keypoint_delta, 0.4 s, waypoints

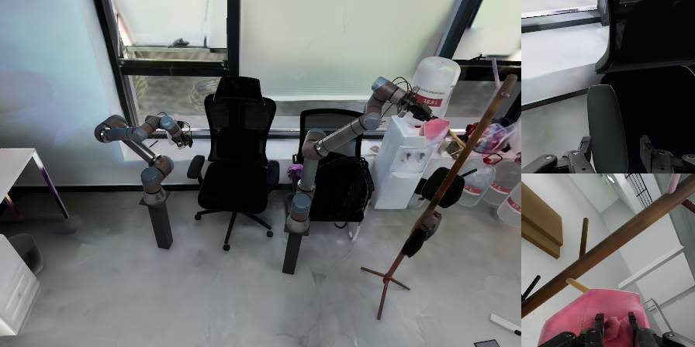R 839 828 1305, 75 24 -62, -22 -79 -57, 26. L -423 1429 1805, 23 89 39, 95 -13 -28, 54. Camera 1932, 4 68 74, 100 -5 0

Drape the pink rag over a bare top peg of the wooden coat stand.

R530495503486484478500524511 L500500500504500499495500502
